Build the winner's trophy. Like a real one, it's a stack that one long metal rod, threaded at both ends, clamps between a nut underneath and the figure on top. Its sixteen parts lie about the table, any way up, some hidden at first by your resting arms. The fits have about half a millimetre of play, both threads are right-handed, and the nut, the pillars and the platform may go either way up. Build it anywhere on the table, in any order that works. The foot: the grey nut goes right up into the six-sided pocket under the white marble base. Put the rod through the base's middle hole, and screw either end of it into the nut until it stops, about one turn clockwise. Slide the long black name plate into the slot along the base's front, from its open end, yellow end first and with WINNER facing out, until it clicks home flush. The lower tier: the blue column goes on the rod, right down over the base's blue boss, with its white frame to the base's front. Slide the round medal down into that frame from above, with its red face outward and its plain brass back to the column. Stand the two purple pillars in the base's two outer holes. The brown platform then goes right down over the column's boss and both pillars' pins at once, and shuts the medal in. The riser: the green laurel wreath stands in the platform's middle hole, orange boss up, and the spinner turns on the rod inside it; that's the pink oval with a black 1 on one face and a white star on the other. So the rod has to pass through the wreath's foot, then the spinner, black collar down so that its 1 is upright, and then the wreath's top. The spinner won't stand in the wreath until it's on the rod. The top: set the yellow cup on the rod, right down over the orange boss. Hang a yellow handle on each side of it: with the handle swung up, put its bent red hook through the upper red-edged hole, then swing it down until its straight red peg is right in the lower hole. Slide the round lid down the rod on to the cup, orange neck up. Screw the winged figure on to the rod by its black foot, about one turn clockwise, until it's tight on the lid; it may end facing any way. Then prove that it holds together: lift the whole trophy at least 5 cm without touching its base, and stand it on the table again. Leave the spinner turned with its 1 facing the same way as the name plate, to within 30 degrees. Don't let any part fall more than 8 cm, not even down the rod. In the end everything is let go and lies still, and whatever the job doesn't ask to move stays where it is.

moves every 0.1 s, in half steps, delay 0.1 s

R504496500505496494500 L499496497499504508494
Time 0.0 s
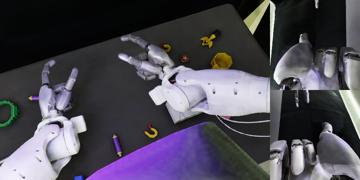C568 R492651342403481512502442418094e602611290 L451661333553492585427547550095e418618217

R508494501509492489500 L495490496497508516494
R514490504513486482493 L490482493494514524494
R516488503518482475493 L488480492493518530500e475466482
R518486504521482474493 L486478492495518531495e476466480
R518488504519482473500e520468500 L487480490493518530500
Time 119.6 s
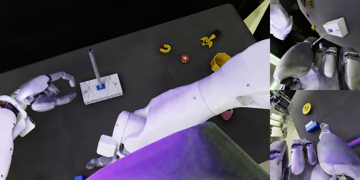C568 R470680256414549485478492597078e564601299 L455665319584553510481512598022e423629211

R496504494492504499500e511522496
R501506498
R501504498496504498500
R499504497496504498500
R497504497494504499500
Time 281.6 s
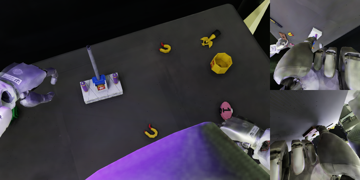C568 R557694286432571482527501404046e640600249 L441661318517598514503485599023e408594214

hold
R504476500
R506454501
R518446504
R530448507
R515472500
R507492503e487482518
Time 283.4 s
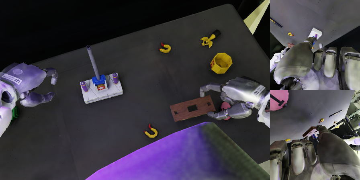C568 R553670319436576490521505402046e622569280 L441661318517598514503485599023e408594214

R398374636508506501490e428432533
R376356613506502507490e423428524
R362348582502500510490e423430515
R355348548499496511490e422432506
R357356519497494512490e428438498
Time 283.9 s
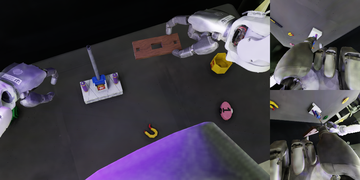C568 R520633345431572494518508402046e604552286 L441661318517598514503485599023e408594214

R366372494495492511490e435448493
R388398480493492510490e445458490
R416426477495492506490e458470490
R451456482498496504490e476482494
R484484493e493494497
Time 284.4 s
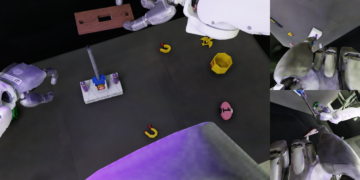C568 R494609342426566486523506403046e591542285 L441661318517598514503485599023e408594214

hold
hold
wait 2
R481526489498496495490e480506511
R440576462495490487490e439518527
R433588450493490486490e429524529
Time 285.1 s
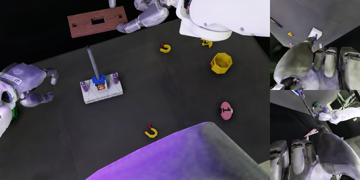C568 R486618337431570482527502404046e586543286 L441661318517598514503485599023e408594214

R467548472496494494490e465514515
R494510495
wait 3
R500502500
R500504500
R500508500
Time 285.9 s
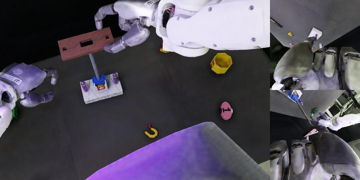C568 R484622335432571480529501404046e580545289 L441661318517598514503485599023e408594214

R500508500
R500506500
R500506500500502500490
R500506500
R500508500
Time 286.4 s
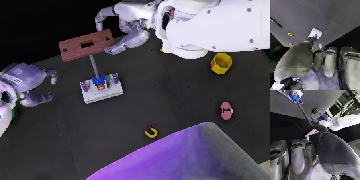C568 R484623335432570481528501404046e579546289 L441661318517598514503485599023e408594214

R501508503
R501508503
R500506500
R500506500499502502490
R500508500
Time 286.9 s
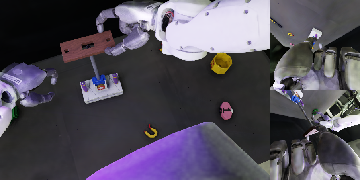C568 R484625335431570481527501404046e579547290 L441661318517598514503485599023e408594214

R500508500
R500506500
R500506500
R500506500
R500506500
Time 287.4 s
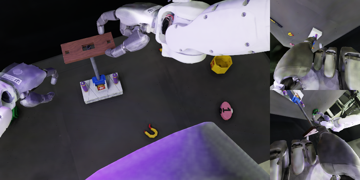C568 R484627335431570481527500404046e579548291 L441661318517598514503485599023e408594214

R500508500
R500508500
hold
hold
hold
